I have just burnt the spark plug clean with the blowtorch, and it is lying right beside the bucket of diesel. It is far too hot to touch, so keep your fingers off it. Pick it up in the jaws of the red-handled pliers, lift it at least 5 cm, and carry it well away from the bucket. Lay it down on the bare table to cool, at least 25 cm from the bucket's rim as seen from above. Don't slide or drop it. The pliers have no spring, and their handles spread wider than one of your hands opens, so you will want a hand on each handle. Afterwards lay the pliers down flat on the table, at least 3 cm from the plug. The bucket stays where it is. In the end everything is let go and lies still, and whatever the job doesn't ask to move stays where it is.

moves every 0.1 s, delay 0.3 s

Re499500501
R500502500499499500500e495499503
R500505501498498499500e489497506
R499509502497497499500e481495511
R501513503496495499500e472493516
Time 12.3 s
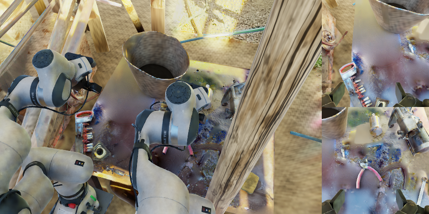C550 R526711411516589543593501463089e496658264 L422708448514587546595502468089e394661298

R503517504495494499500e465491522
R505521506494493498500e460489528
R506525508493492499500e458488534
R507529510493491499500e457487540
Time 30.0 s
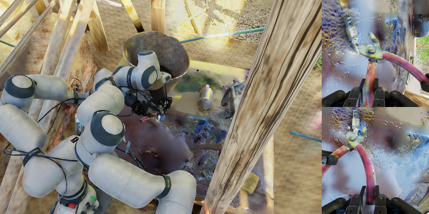C550 R502768460521596480598479501019e450675363 L483786470572559464553419474020e357694421

R504502497 L497502499
R505502498 L497502500
R504502498 L497502500
R504502498 L497502500
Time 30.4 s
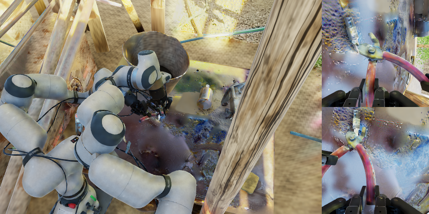C550 R502767460521596480598479501019e451675363 L483786470572559464553420474020e357693421

R504502498 L498502500
R504502498 L498502501
R504501499 L498501501
R504501499 L498501501
R505501499 L498501501
R505501499 L499501502
R505500499 L499500502
R505500499 L499500502
R505500499 L499500502
R505500499 L499500502
R505500499e508488500 L499500502
R505500499e517476501 L499500502
R505500500e527466501 L499500503
R504500501e534460502 L499500503
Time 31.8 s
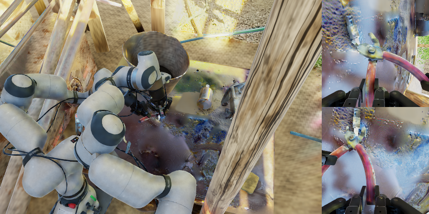C550 R501768459521596480598479501020e451674363 L483786469571560463554420474020e357692421

R504500501e539458502 L499500504
R503500500 L499500504
R503500500502501502490 L499500503
R503500500502502502490 L499500503
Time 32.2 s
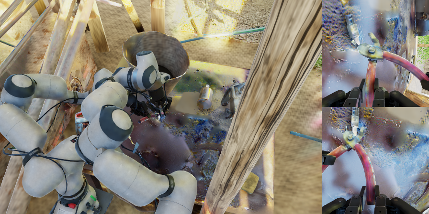C550 R502768459524595478597476503020e456668363 L482786469571560463554420474020e357692421

R502500500 L500500503
R502499500 L500500503
R502499501 L500500503
R502499501 L500500503
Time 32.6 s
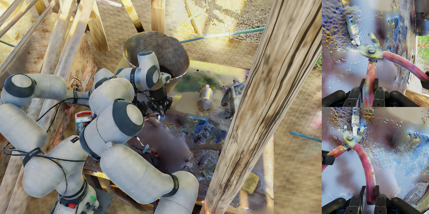C550 R502768459522595479598478503020e462662364 L482786469571560463554420474020e357692421

R502499501 L500500503
R502499501 L500500502
R502498501 L500500502
R502498501 L501500502
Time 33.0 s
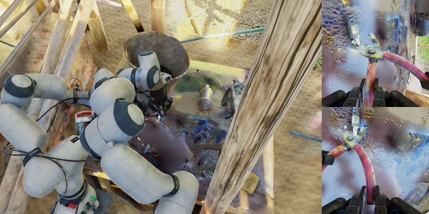C550 R502768459521595479598479502020e463661364 L482786469571560463554420474020e357692421

R502498501 L501500502
R502499501 L501500502
R502499501 L500501502
R502503503 L501505504499499500490
R502507504501501498490 L502509506
R502508504 L502509506
R501510504501502497490 L503511506499498502490
R502511504501502497490 L505512505498498502490
R502512504501503496490 L506513505498497503490
R501512503502504495490 L507512504497496504490
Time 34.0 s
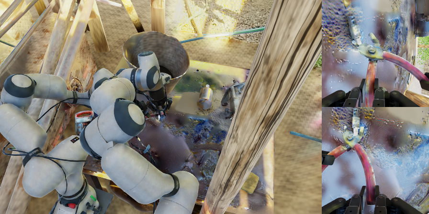C550 R501769459521596480598479501020e463661364 L482786469572560464554420475019e357692421

R499512502502504494490 L508510504497494505490
R498511502503504494490 L508509503497494506490
R499509502502503495490 L506508503497495505490
R499507501501502496490 L505507502498496504490
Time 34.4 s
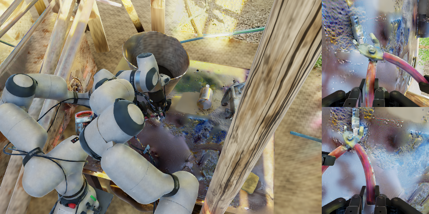C550 R501771459522596480597477498020e462662364 L482788470571560464555420476019e358692421

R501506501501501497490 L504506501499497504490
R502505501 L504505501499497503490
R502505501 L504505501499498503490
R502505501 L504505500499498503490
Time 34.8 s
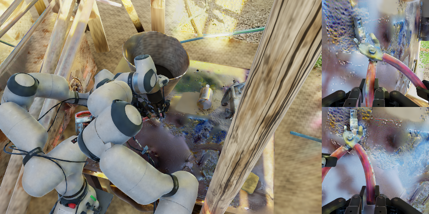C550 R500772459524595481596474494020e461663363 L483789470571561465557421479019e359692422

R502504501 L503505500499498503490
R501503501 L502504500
L500503500
L499502500
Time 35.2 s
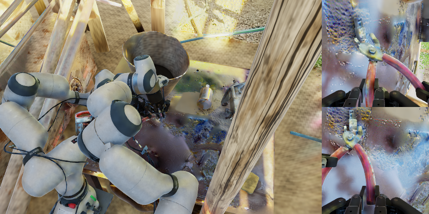C550 R500773460525595481596473494020e460663363 L484789470571561465559421481019e360691422

L498502500
L498502499
hold
hold
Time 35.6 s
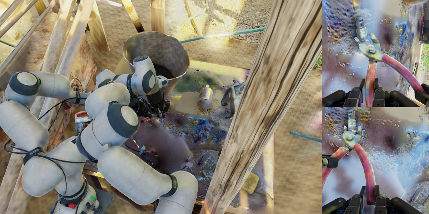C550 R500774460526595482596472493020e459665363 L484790471570562466560422482019e361691423

hold
hold
hold
hold
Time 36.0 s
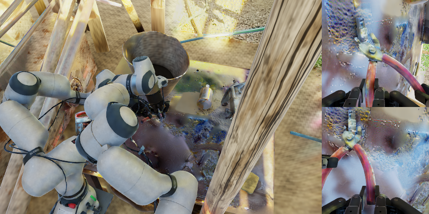C550 R500774460527595482596472493020e458665363 L484790471570563466560422482019e361690423

R497500497500502498490 L500501498499499502490
R493501495501504496490 L501500497498497503490
R489502494503507494490 L503499496497494506490
R486503492504509492490 L505498495496492508490
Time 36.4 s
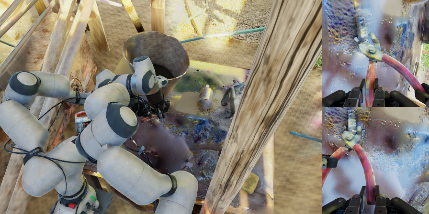C550 R500774460527595482596472494020e458666363 L484790471570563466560422482019e361690423

R485504492505511490490 L507497496495491510490
R485505493506512490490 L509496497494490510490
R487505494505511491490 L509497498494491509490
R488505496505510492490 L509497498495491508490
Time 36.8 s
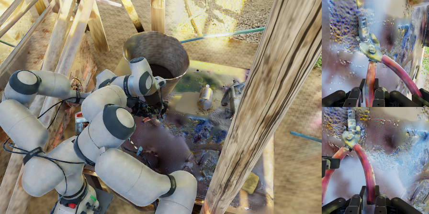C550 R498774459530594483594468490020e456667361 L484789470569565468564425486019e362687423

R491504496503508494490 L508497499496493506490
R491504496502506496490 L508497498496495504490
R491498496502505498490 L507492498496496502490
R491493495501505499490 L507487497496496501490
